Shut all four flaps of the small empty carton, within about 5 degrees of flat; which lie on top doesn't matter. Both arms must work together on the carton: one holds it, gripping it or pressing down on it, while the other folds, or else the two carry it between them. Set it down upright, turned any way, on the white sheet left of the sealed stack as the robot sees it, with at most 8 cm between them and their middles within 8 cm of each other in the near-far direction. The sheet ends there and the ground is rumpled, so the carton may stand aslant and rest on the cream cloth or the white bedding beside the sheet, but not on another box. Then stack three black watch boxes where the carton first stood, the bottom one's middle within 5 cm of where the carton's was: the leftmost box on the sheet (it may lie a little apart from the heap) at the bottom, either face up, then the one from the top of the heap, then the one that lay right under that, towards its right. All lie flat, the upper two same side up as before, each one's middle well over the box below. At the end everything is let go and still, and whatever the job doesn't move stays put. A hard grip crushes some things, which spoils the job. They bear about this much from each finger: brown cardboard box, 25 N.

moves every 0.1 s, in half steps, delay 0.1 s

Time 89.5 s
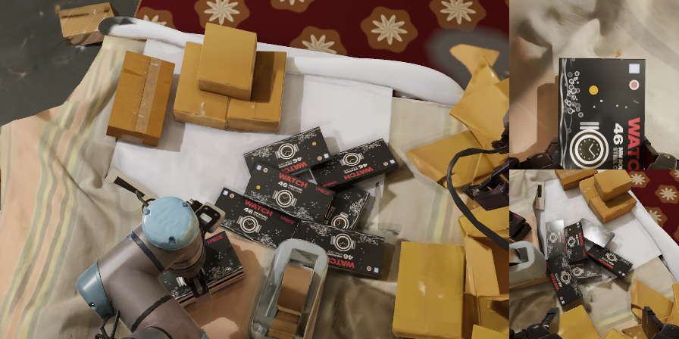C568 R588718341470593522559500581087 L470784316501600500455500589081

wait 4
L501506502
L501512502
L501516502
L498520501
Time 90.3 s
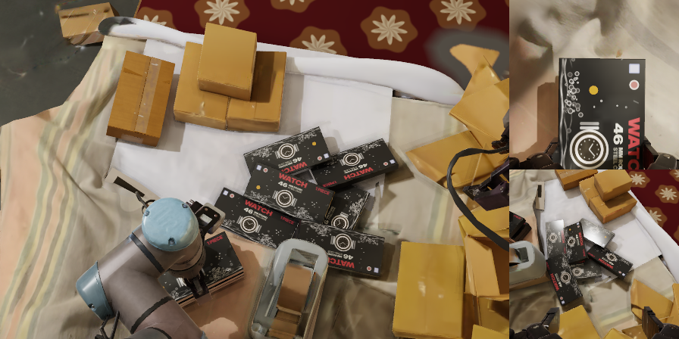C568 R588718341470593522559500581087 L471785316501600500455500589081

L498518501
L498516501
L498512501500500500514
L498508501500500500506
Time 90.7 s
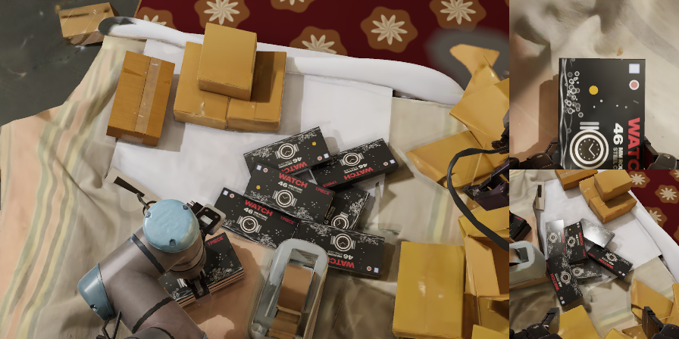C568 R588718341470593522559500581087 L471786316501600500455500589081

L498506501500500500506
L498504499499500502506
L498504499499500502505
hold
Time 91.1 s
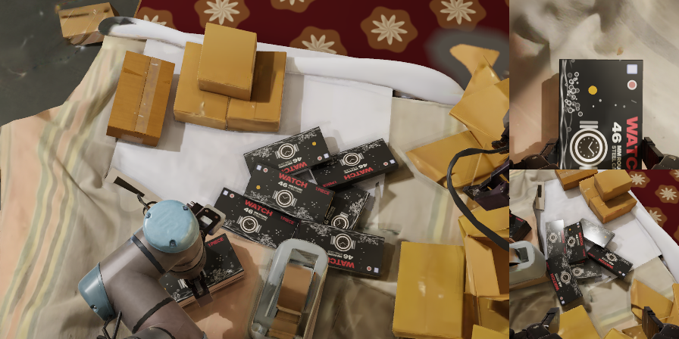C568 R588718341470593522559500581087 L470787316501600500455500589087

hold
hold
hold
hold
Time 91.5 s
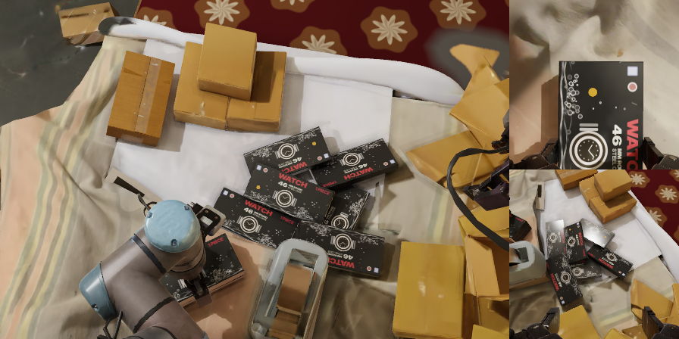C568 R588718341470593522559500581087 L470788316500600500455500589087

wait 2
L502490499
L500480500
L500452500
L501426502
L501406502
L500392500
